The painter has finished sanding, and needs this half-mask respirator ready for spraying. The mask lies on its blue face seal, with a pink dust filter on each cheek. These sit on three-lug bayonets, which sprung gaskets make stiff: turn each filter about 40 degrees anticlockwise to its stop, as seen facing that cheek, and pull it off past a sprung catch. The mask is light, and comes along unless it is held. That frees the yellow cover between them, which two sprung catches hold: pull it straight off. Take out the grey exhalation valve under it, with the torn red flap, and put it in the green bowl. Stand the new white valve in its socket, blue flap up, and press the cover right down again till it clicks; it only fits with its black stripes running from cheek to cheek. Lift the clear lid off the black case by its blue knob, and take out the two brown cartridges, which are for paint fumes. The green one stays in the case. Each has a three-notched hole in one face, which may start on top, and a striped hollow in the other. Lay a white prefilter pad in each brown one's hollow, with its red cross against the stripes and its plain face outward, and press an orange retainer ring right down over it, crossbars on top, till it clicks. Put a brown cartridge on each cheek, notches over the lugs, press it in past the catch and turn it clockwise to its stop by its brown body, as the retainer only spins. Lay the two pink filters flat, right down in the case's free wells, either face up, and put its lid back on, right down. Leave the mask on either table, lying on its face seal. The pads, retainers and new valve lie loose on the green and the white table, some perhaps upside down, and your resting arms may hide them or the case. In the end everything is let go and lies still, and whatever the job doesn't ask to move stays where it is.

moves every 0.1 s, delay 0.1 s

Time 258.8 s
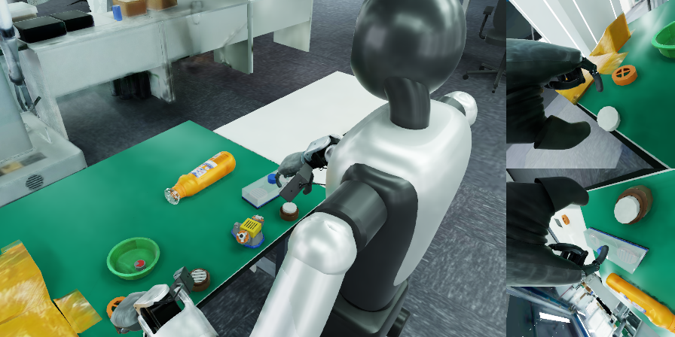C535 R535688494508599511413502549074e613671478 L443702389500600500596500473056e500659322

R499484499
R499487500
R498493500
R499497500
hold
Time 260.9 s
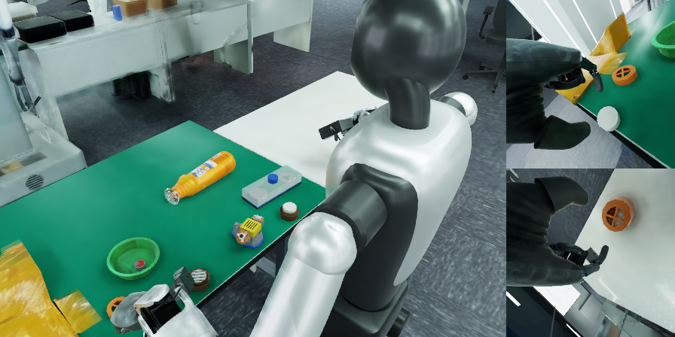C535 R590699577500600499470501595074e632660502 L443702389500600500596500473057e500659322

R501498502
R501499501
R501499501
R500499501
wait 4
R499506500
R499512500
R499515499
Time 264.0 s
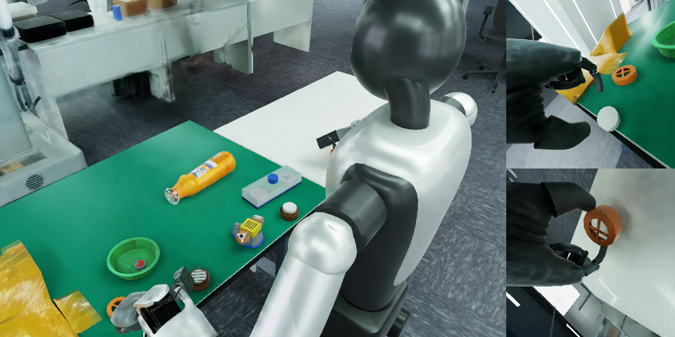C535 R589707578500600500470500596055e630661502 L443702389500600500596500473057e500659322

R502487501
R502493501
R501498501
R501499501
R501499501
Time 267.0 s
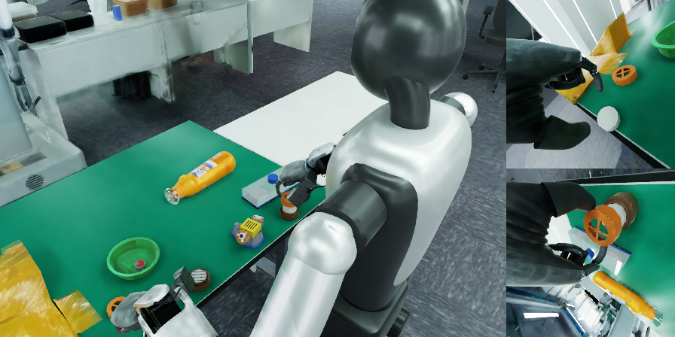C535 R535698494498600503406497534055e623660503 L443702389500600500596500473057e500659322

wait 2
R500506499
R500512499
R501515498
R500512498e501508489
R500510498e501508489
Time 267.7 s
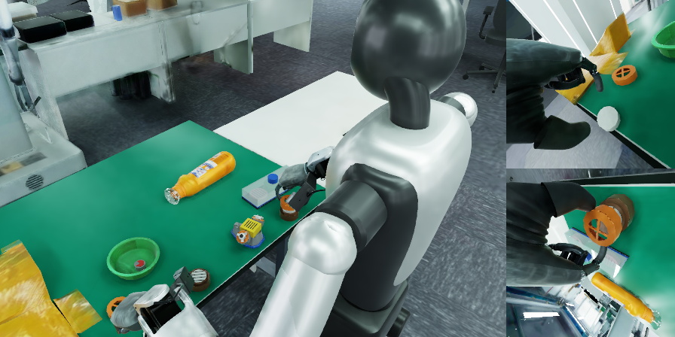C535 R535703494498600504406497533055e623661502 L443702389500600500596500473057e500659322

R500509498
R501509500
R501509500
R501509499
R500509499e500506491
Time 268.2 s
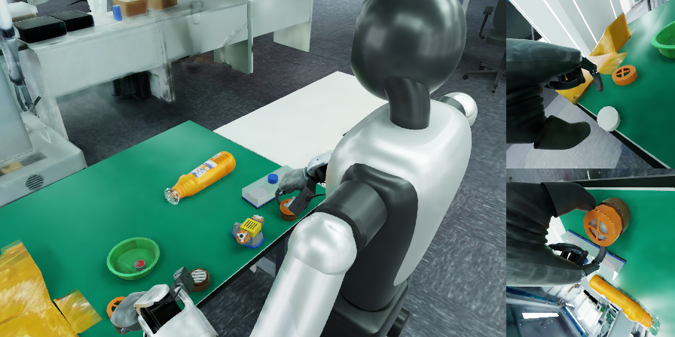C535 R535706494497600503406496534055e624663499 L443702389500600500596500473057e500659322

R501507499500500500522e501506491
R501503498500501500522
R502502499500500499510
hold
R500494500500500500515
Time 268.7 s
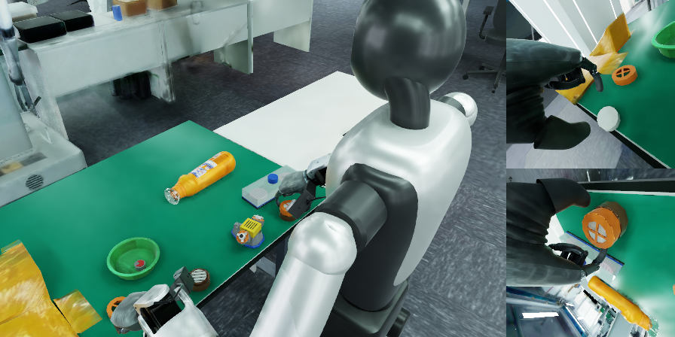C535 R535708493498600503406497533069e624664497 L443702389500600500596500473057e500659322

R500488501500500500515
R499485502500501500509
R500485502e501502496
R500485501e501503495
R500486499
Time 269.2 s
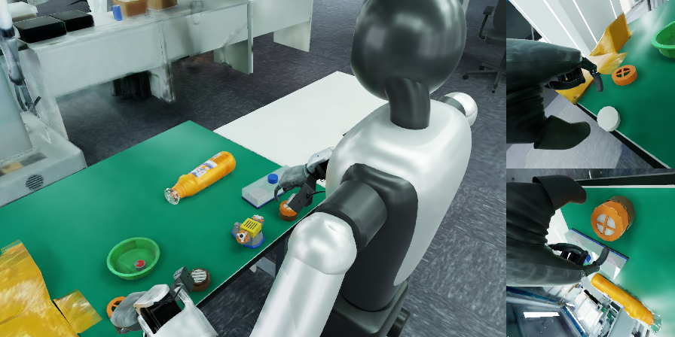C535 R535701494498600503406497534082e624664497 L443702389500600500596500473057e500659322

R500488500
R500493500
R499497501
R500499501
hold
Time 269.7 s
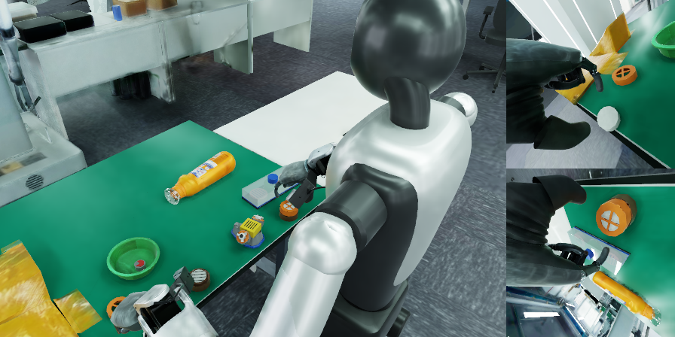C535 R535698493498600503406497534082e623664497 L443702389500600500596500473057e500659322

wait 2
L501514500
L501529500
L503522501
L502511502
L500508502
L501510502
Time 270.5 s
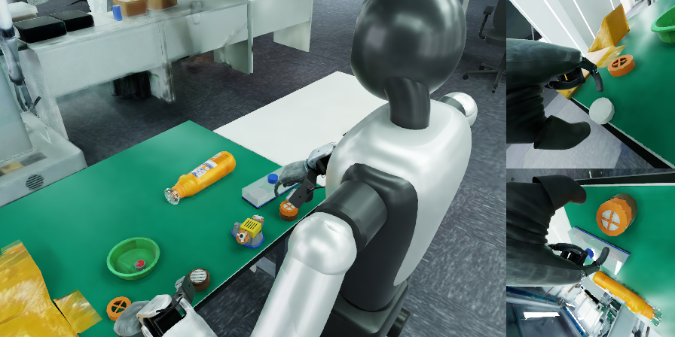C535 R535698493498600503406497534082e623664497 L443711389500600500596500474057e501660324

L500510502
L500506502500500500479
L501501501500500500479
L501500501500500500493
hold
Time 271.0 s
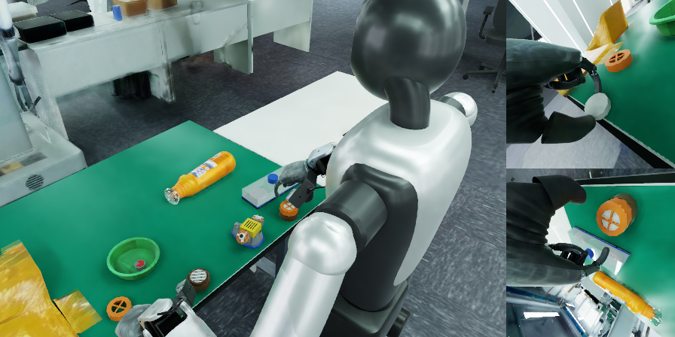C535 R535698494498600503406497534082e623664497 L443713389500600500596500473041e501660324

L500481501
L500460501
L498470500
L499492499
hold
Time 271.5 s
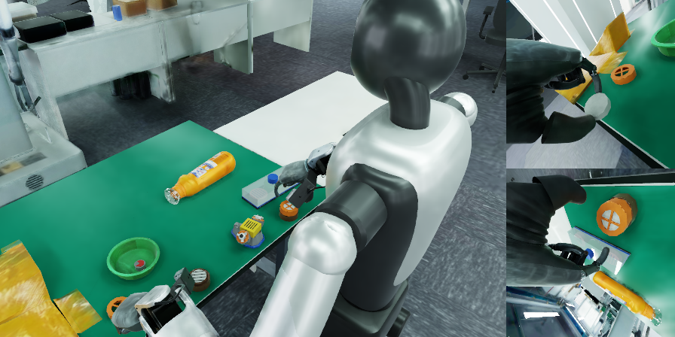C535 R535698494498600503406497534082e623664497 L443703389500600500596500474041e500660323

hold
L507501511500502499500e501503506
L525501540500508498500e503511524
L544495573501514499500e506518545
L554484591502517501500e507518558
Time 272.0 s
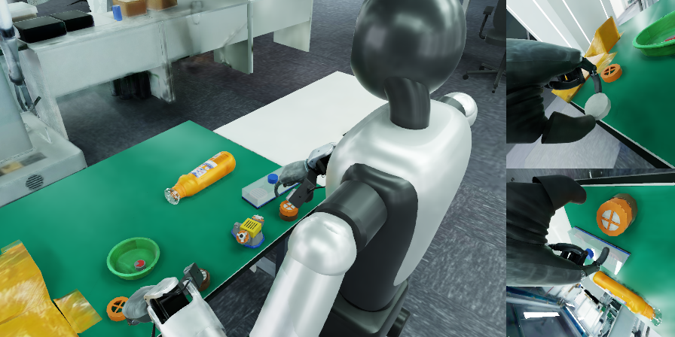C535 R535698494498600503406497534082e623664497 L453704403501600498593498464041e501662330

L551474586503517503500e506512557
L535476560504512503500e504506540
L513487527502505501500e501502518
L502496507
L500499501
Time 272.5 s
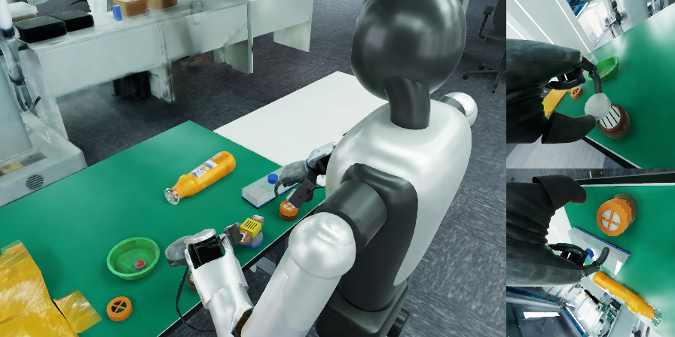C535 R535698494498600503406497534082e623664497 L468697427498600500586501448041e504666347

L500499501
hold
L499513500495500504500
L498527498489500508500
L500524499492500505500
L500515501498500502500
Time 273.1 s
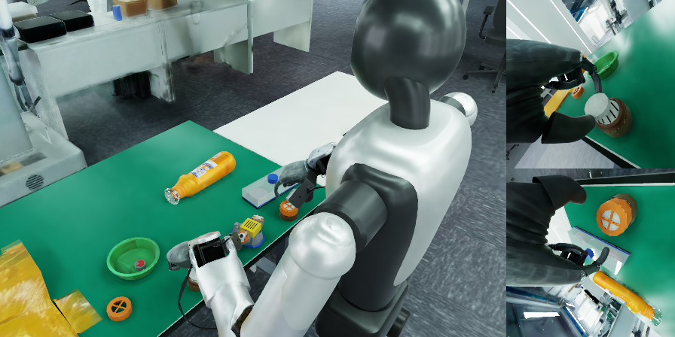C535 R535698494498600503406497534082e623664497 L467704426492599490586502448041e504666349

L501506504e510503507
L505501507e512504511
L506500506500500499521
L502500502500500499521
L500500500500500500510
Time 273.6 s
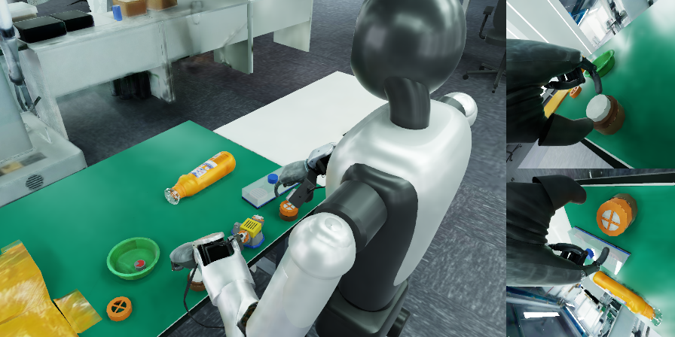C535 R535698494498600503406497534082e623664497 L468706428490599490586503448054e507667352

hold
L501480501500500500522
L500460501500500500522e502500508
L498470502502500500511e503500507
L500491502
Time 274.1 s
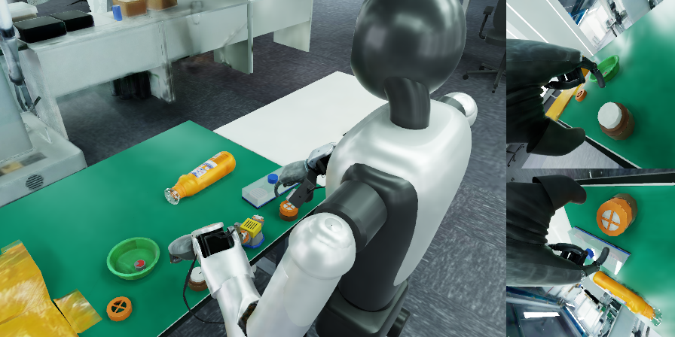C535 R535698494498600503406497534082e623664497 L468696428490599490585503448076e507667353

hold
hold
hold
L495502499e497499499
L480508495500497499500e486496497
L457512487500493498500e472490493
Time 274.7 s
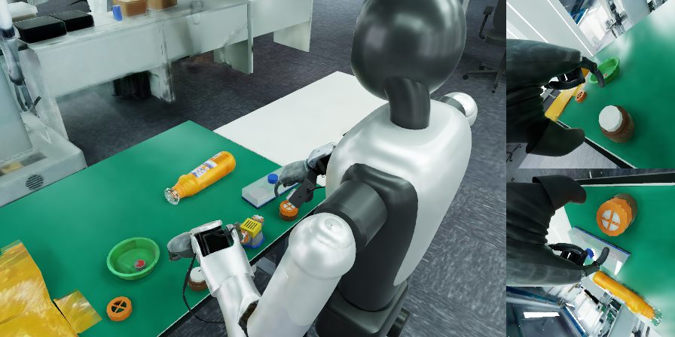C535 R535698494498600503406497534082e623664497 L466697428493599491586502449076e503666353

L435511476500489498500e462484489
L421506467502485498500e458479487
L415498461505482498500e458476486
L419490458506481499500e463475486
L433486461505483501500e471478488
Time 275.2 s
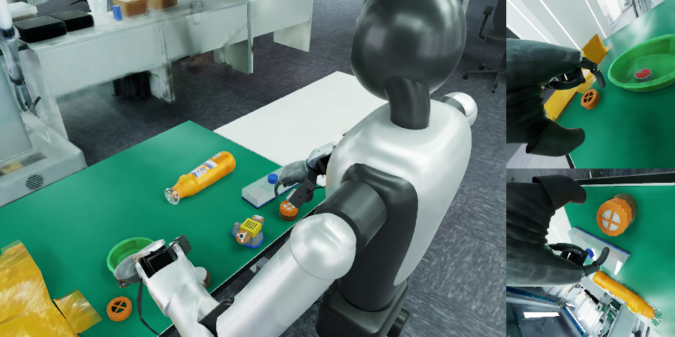C535 R535698494498600503406497534082e623664497 L429700413501600497596498474076e488658348

L457488474504488501500e483486492
L481494488502495501500e493494497
L494498497
L498499499
L498499499
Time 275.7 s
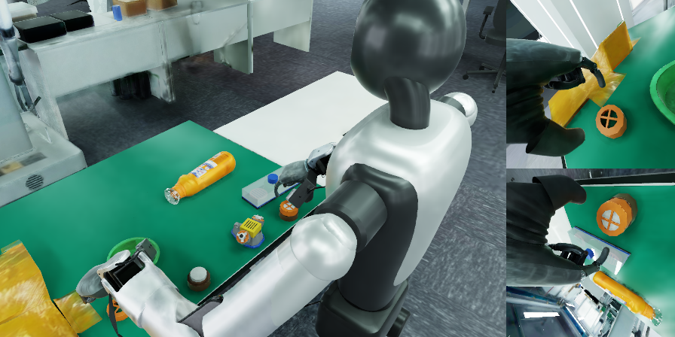C535 R535698494498600503406497534082e623664497 L419697406500600500599500483076e482654345

L498499499
L498499499
hold
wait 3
L501515500
L502530501
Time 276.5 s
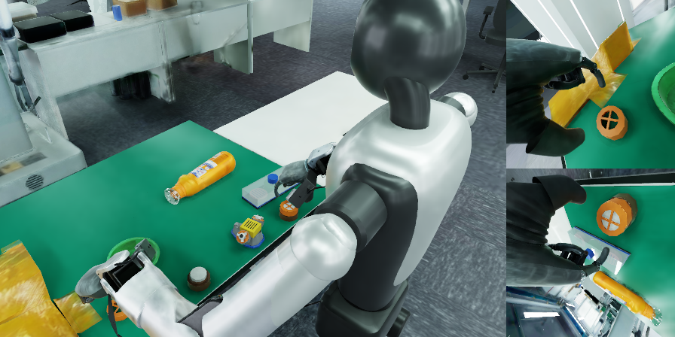C535 R535698494498600503406497534082e623664497 L417699406499600501599501484076e482654346

L505531502
L505523502
L503517502
L502515502
L502513502
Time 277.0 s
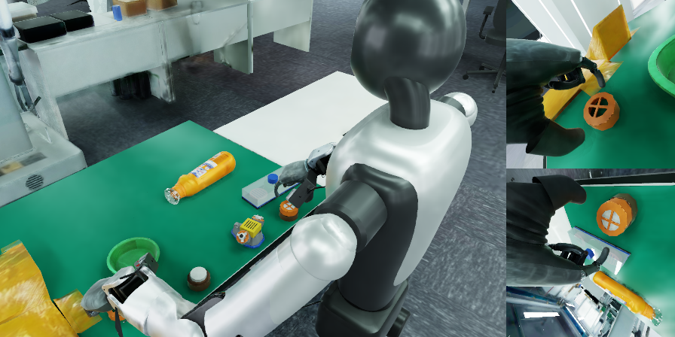C535 R535698494498600503406497534082e623664497 L419711406499600500599501484076e483655349

L502507502500500499473
L502502502500500499473
L501500502500500500491
L502501502
L502501502
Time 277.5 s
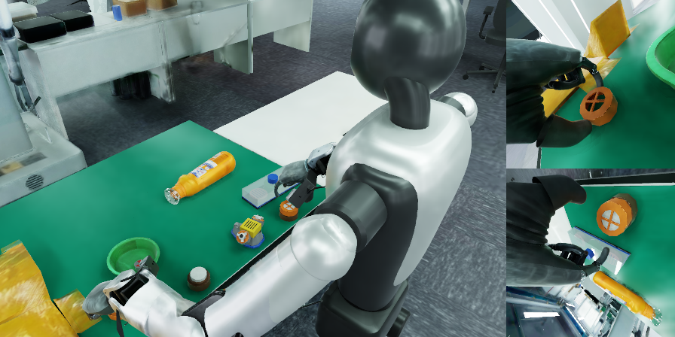C535 R535698494498600503406497534082e623664497 L419712406500600500599500484054e483655350

L501501502
hold
hold
L501487500
L501473500
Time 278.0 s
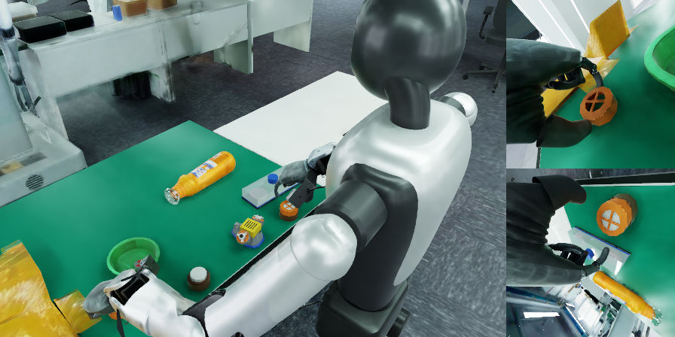C535 R535698494498600503406497534082e623664497 L420711407501600500599499483054e483655349

L498466498
L498467497
L498480498
L497494498
L499500498
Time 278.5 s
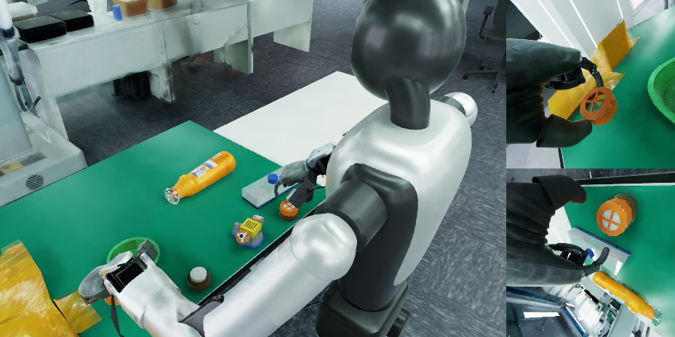C535 R535698494498600503406497534082e623664497 L419699407500600500599500483054e483654346

L499499498
L499499499
L498500498
hold
hold
hold
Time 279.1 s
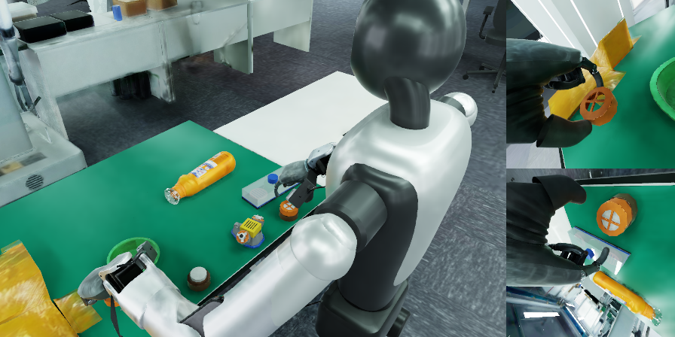C535 R535698494498600503406497534082e623664497 L419699406500600500599500484054e483654345

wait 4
L509500507500505500500e502502500
L533500524499518502500e508506498
L565503540499532503500e515512497
L591504545499540501500e521515496
L600502538499541500500e523515495
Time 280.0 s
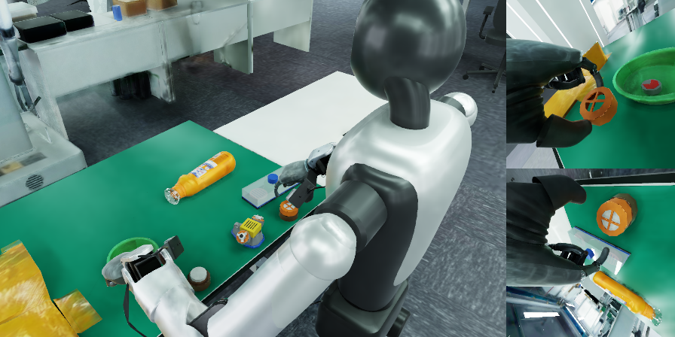C535 R535698494498600503406497534082e623664497 L442698420496600500584503446054e487657344

L590500526501534499500e520513495
L561499513501521499500e514508496
L526501504500509500500e507504498
L507501501
L503501501
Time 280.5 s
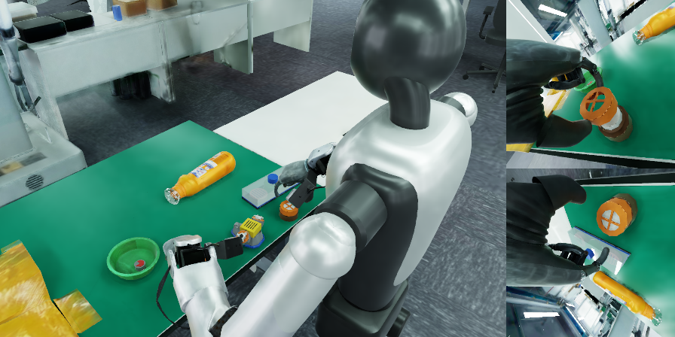C535 R535698494498600503406497534083e623664497 L467698426496600502561504421054e493661343

L502501501
hold
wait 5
L501510500
L502520500
L503518499
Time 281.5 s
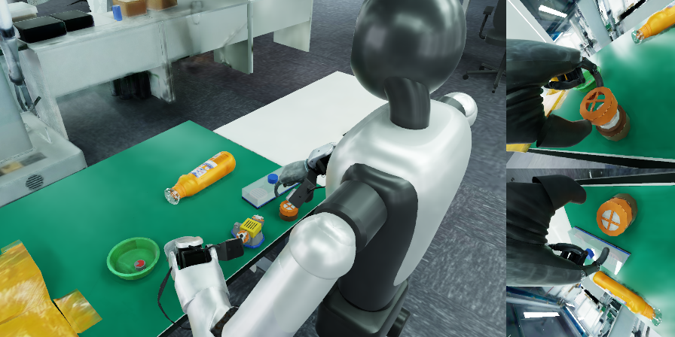C535 R535698494498600503406497534083e623664497 L467702427496600502561504421054e494661343

L501511499
L500508500
L500508500
L501508500
L500508500
